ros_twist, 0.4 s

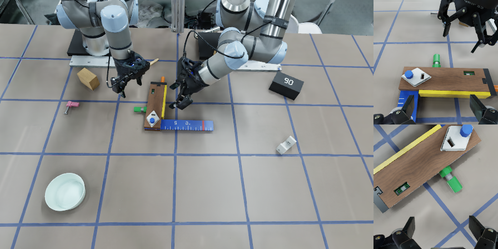R 297 -183 57, 13 3 -99, 78 -61 9, 87. L 355 -23 91, 0 -67 -74, -100 1 0, 88. Camera 891 -2 803, -51 5 -86, 1 100 5

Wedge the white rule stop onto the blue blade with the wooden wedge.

right_twist: {linear: {x: -0.126, y: -0.003, z: -0.029}, angular: {x: 0.16, y: 0.52, z: -1.14}}
right_gripper: {position: 0.088}
left_twist: {linear: {x: -0.001, y: 0.000, z: -0.001}, angular: {x: 0.00, y: 0.01, z: 0.00}}
left_gripper: {position: 0.087}
